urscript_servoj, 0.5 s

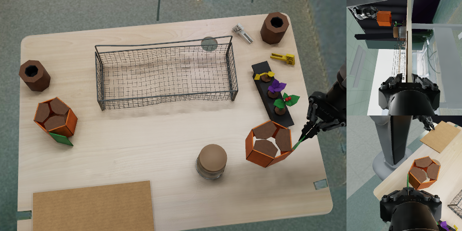R joints 28 29 -94 94 21 24 -67, 323 -266 186, -34 37 -86, 74 68 0, 2. L joints 103 -60 2 -53 72 0 -81, 145 237 1, 88 -47 0, 0 0 -100, 28. Camera 100 46 1077, 33 -4 -94, -11 -99 0
servoj([0.4841, 0.5027, -1.6422, 1.6436, 0.3710, 0.4209, -1.1759]) # right
rq_move(249) # right
servoj([1.8038, -1.0523, 0.0351, -0.9211, 1.2517, 0.0075, -1.4128]) # left
rq_move(184) # left

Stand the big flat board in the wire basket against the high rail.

rq_move(255) # right
servoj([1.8374, -1.0278, 0.0238, -0.9924, 1.2440, 0.0184, -1.3810]) # left
rq_move(255) # left
